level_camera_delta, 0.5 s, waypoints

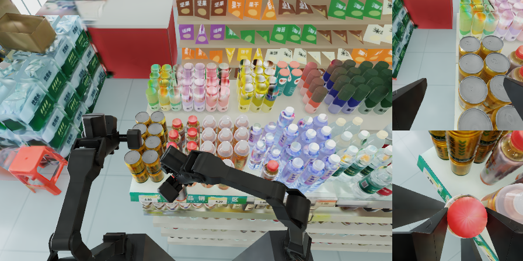R -84 756 316, -39 88 28, 63 3 78, 36. L -285 658 445, 1 64 77, 100 0 -2, 86. Camera 943, -2 82 57, 100 2 0

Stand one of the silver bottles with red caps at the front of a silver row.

R465511563501490500464 L500500500
